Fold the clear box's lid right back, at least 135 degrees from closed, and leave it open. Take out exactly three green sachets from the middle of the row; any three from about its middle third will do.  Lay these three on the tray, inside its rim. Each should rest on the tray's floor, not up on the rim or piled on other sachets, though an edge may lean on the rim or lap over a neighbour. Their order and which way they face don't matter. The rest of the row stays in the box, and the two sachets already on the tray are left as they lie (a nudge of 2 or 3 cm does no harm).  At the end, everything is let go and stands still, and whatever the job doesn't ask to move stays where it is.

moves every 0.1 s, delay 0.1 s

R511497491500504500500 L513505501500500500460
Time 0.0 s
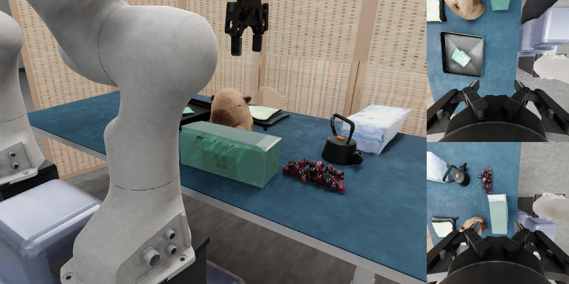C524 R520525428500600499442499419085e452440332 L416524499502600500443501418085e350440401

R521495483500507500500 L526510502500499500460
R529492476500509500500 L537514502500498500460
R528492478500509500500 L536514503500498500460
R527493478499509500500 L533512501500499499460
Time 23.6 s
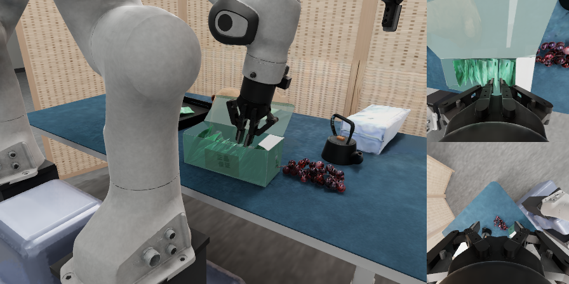C524 R580510380499600500402499479085e466433348 L520577425482598511582522447014e429459448

L496500503
L497500501
hold
hold
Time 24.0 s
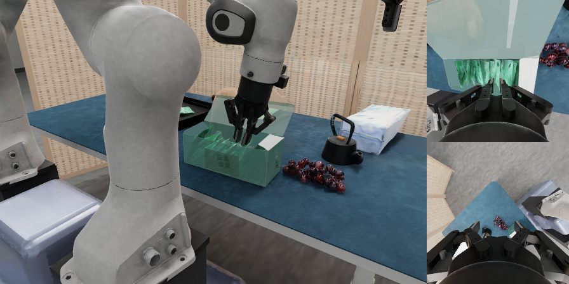C524 R580510380499600500402499479085e466433348 L518576426482598512582522447014e428458448

hold
hold
hold
hold
hold
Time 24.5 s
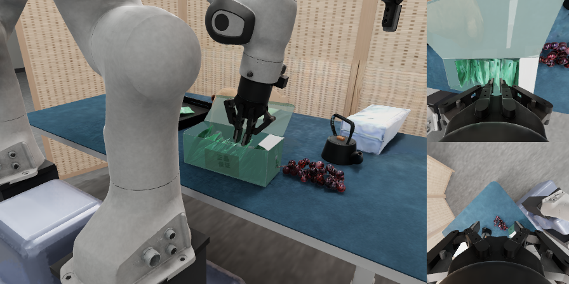C524 R580510380499600500402499479085e466433348 L518576426482598511582521447014e428458448

L504499497
L507498494499501499500
L508499494
L506501496
L503505499
L501507501
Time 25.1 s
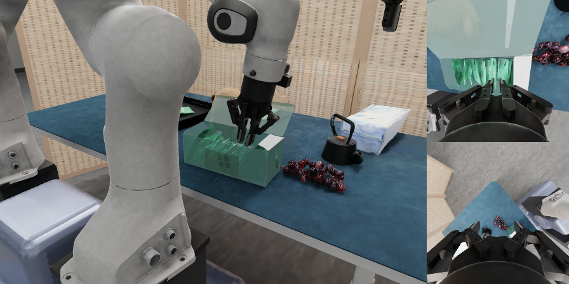C524 R580510380499600500402499479085e466433348 L520576424483598510582520446014e429459448

L500506501
L500506502
L499506502
L497505503
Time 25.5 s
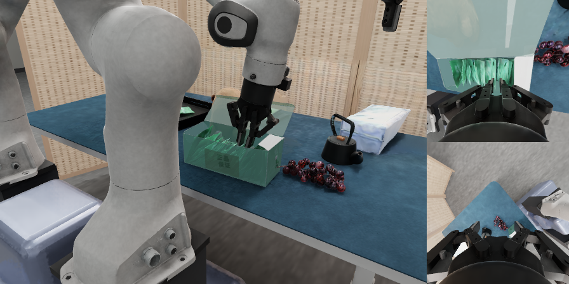C524 R580510380499600500402499479085e466433348 L520578425483598510582520446014e429460448

L497502503
L497499503
L497498503
L498500501
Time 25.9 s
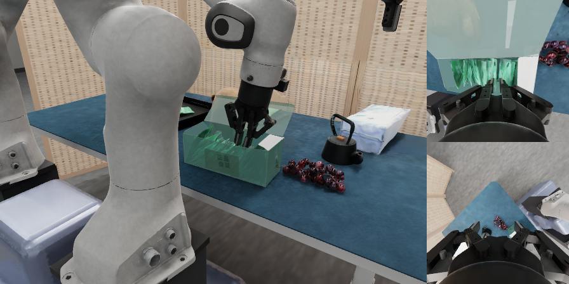C524 R580510380499600500402499479085e466433348 L519578426483598511582520446014e429459448

hold
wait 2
L500503501
L499506501
L499508501
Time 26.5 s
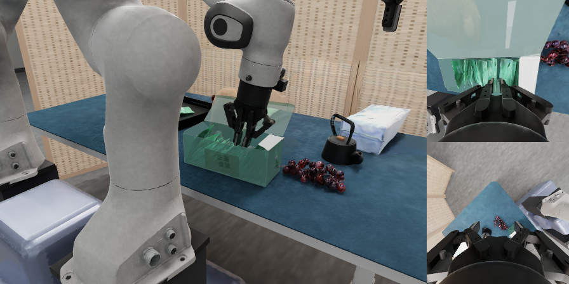C524 R580510380499600500402499479085e466433348 L518579426483598511582520446014e428459448

L500508502
L500507502
L500505501
L500504500
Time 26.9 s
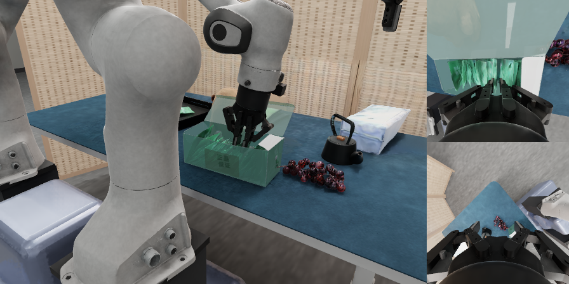C524 R580510380499600500402499479085e466433348 L518582426483598510582520446014e429460449

L501502500501500500485
L501502501501500500485
L501502501501500500490
L501501501500499500494
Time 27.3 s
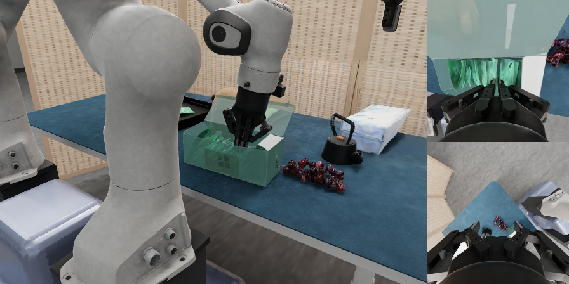C524 R580510380499600500402499479085e466433348 L518582426483598511582520446005e429460449

L501501501500499500494
L501501500500500500494
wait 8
L500499499
L500497497
L502492495
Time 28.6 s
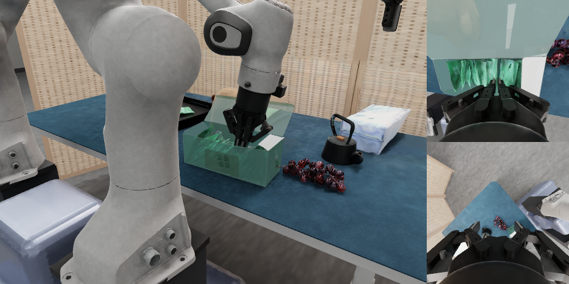C524 R580510380499600500402499479085e466433348 L518582426483598511582520446005e429460448

L504488494
L507480494
L508475494
L510470493
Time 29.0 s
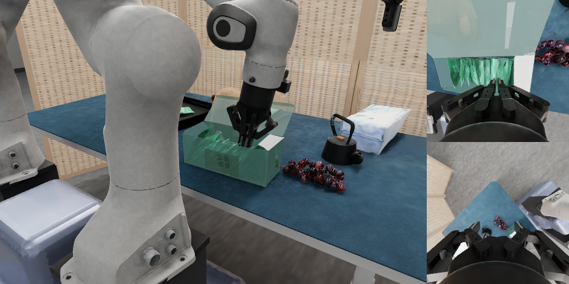C524 R580510380499600500402499479085e466433348 L521578424484598511582519446005e429460447

L510468492
L506465495501501503495
L502463497502501504495
L490467503503501505495
